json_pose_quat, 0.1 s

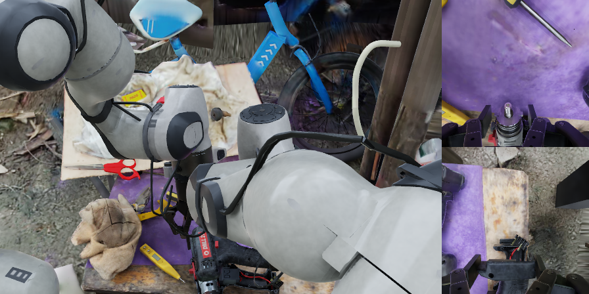R 253 -124 113, -2 -13 -99, -100 -8 3, 70. L 328 34 29, -40 -13 -91, 29 -96 1, 51. Camera -317 -59 913, 74 6 -68, 7 -100 0
{"right": {"position": [0.253, -0.124, 0.113], "rotation": [0.055, 0.733, -0.677, 0.037], "gripper": 0.070}, "left": {"position": [0.328, 0.034, 0.029], "rotation": [0.037, 0.967, 0.139, -0.210], "gripper": 0.051}}

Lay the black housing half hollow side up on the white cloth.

{"right": {"position": [0.257, -0.130, 0.126], "rotation": [0.020, 0.720, -0.692, -0.044], "gripper": 0.030}, "left": {"position": [0.349, 0.055, 0.060], "rotation": [0.090, 0.973, 0.109, -0.183], "gripper": 0.050}}
